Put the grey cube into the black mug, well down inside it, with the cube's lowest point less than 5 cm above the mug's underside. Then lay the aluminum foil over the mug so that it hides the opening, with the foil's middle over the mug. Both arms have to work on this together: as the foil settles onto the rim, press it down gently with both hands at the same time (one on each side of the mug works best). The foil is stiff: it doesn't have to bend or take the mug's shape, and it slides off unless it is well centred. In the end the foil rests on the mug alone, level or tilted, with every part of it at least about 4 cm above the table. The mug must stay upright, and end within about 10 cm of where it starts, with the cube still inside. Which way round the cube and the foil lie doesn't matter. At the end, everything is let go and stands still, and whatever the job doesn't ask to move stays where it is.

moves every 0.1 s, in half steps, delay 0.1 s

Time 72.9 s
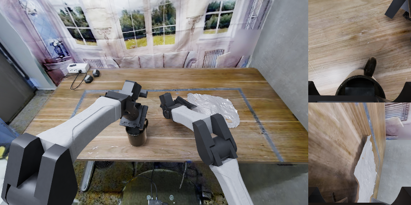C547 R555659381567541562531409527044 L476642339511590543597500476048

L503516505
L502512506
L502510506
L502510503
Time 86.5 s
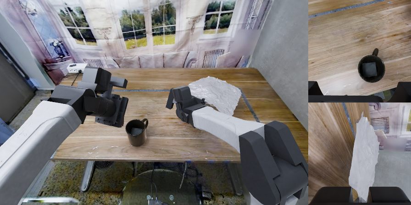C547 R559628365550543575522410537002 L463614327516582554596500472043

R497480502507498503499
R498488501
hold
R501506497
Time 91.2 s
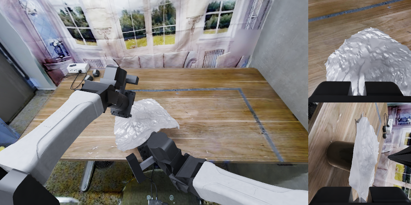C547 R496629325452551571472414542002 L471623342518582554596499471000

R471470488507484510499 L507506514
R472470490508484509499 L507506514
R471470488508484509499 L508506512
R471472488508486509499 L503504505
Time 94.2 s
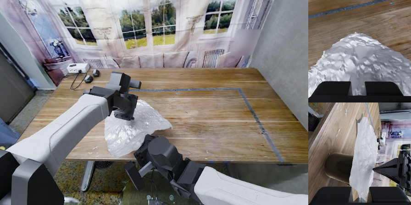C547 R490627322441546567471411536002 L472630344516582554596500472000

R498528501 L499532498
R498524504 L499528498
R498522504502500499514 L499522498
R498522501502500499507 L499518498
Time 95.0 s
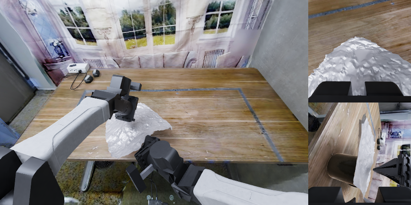C547 R491631321440544567472410534013 L472633344516582555596500472000

R499520503 L498508497
R498520501
R500522500
R500522500497500495500
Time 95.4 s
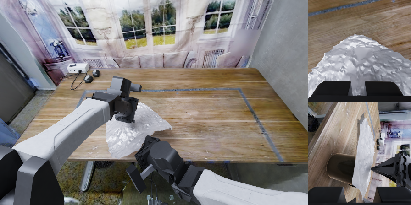C547 R490631321440543567473410534012 L472634344516582555596500472000

R500522500497500495500
R502518499
R503516498 L499502496
R503512498 L499502496
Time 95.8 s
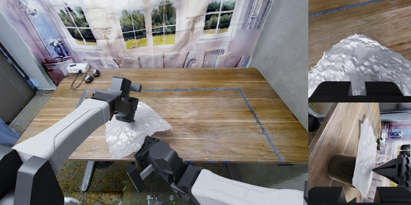C547 R490632322440544567472410534012 L472634344517582556596500472000

R503512498 L499502496
R503510498 L498502497
R503510498 L498502497
R503508498 L499502496
R503508498 L499502496
R503508498 L499502496
R503508498 L498502497
R503508498 L499502496
R503506498 L499502496
R502506496 L499502496
R502506496 L498502497
R503506498 L498502497
R502504499 L498502497
R502504499 L499502496
hold
R502504499499500498516
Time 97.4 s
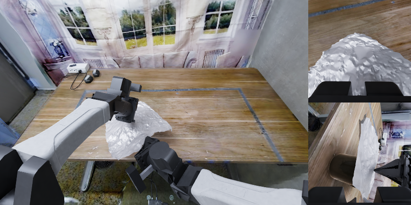C547 R490633321441545567471411535012 L472634344517582555596500472000

R502502499499500498516
R500498500500500500508
R495486503
R493486504
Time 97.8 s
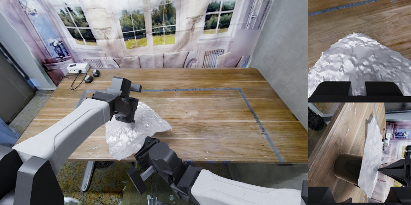C547 R491635321442548566469412536029 L472635344517582555596499472000

R495488503
R496488505
R496486505503500505522
R495484503503500505522
R497480499503500505528
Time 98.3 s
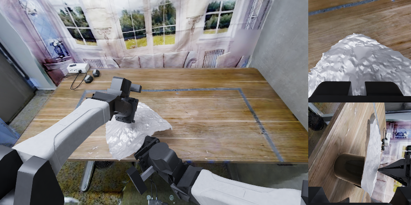C547 R491635321442548566469412536046 L472635343516582554596500472000

R502474496503500505513 L501498504
R517468479503500505509 L501494504
R532460462504500507500 L501492504
R548454446506502508500 L502486503
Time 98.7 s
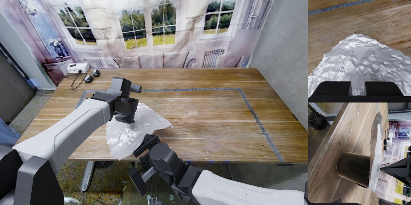C547 R493636319443550565467413538067 L472635343516582554596500472000

R551454437506500508500 L502480503
R539464454504502507500 L502480503
R542470458503504505500 L501452504
R545474456502504503500 L502424506
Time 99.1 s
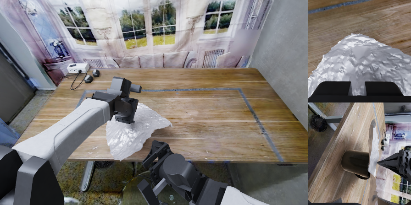C547 R500631310441548565469412536067 L472635342516583553596500472000

R538482463 L489402502506500498500
R523482480505504504500 L478394500511500495500
R509488499505504504500 L462406482509500496500
R506492501504504502500 L449416471509502496500
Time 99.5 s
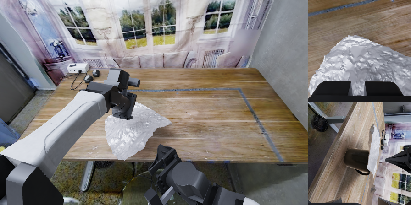C547 R504629305441548565469412536067 L470626340515585551596500473000

R504490502502504503500 L454418475512504497500
R504488502503504505500 L467424483514506496500
R501488502503502505500 L483440492512506497500
R500488500503502505500 L487448499512506497500
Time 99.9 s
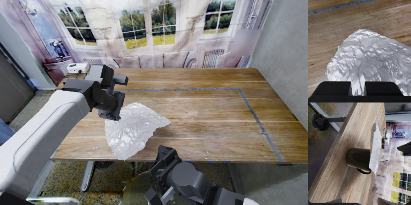C547 R505629305442548565469413537067 L461619334513586550597500474000

R498488501503500505500 L491448504515506497500
R497488502 L490444507517506496500
R497490502 L491440508518506495500
R497492502 L492440510520506494500
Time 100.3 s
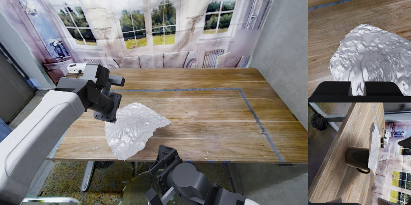C547 R505629305442548566469412536067 L458618331513587548596500474000

R498494501 L493442512521504496500
R498496501 L493444512519504497500
L494446513519504497500
L498452516518504495500
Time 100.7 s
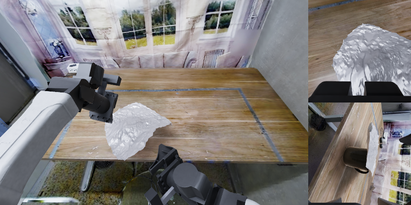C547 R505628305441546566471411536067 L456616330514587548596499474000

L501454519518504495500
L504454521519504497500
L506454523519504497500
L506454523519504497500
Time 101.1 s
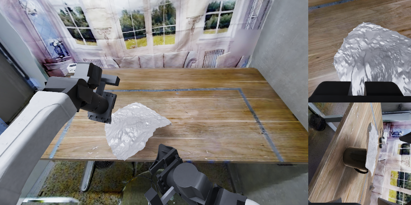C547 R505628305441546566471411535067 L456616329514587547596499474000

L506454523519504497500
L504458521519504497500
L504472517515502497500
L502486513509502499500
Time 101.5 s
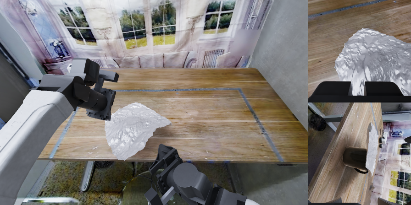C547 R505628305441546566471411535067 L456611330516584552596500472000

L501498512
L500502507
L499506506
L499508503
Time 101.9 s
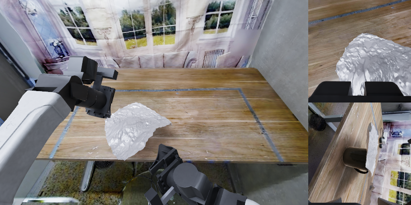C547 R505628305441546566471411535067 L456609331516582555596500471000

L501508502
L500508500
L500508500
L500508500
L500508500
L500506500
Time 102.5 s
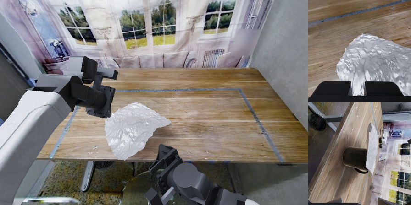C547 R505628305441546566471411535067 L456609332516582555596500471000

hold
hold
hold
hold
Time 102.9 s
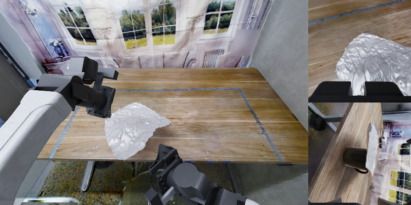C547 R505628305441546566471411535067 L456610332516582555596500471000

hold
hold
hold
hold
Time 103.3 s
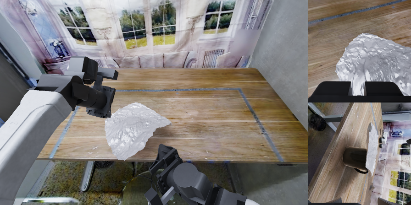C547 R505628305441546566471411535067 L456610332516582555596500471000

hold
hold
hold
hold
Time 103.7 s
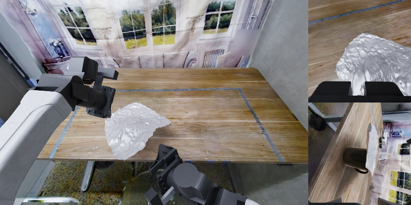C547 R505628305441546566471411535067 L456610332516582555596500471000

hold
hold
hold
hold
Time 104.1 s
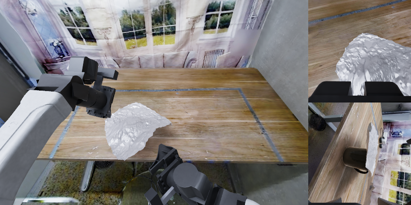C547 R505628305441546566471411535067 L456610332516582555596500471000

done
